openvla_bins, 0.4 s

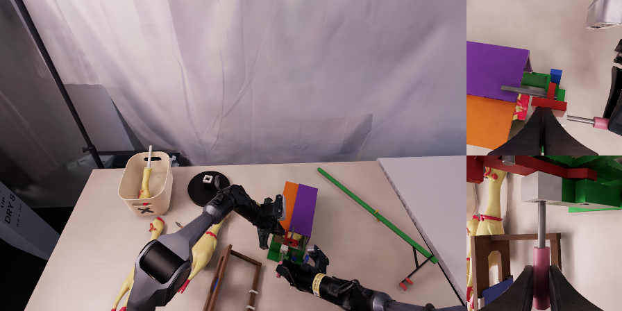R 152 356 757, -60 8 80, 62 68 39, 12. L 150 241 773, 70 57 43, -18 72 -67, 0. Camera 894, -2 -70 -71

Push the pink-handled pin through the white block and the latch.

129 127 129 129 128 128 0 128 128 128 128 128 128 0
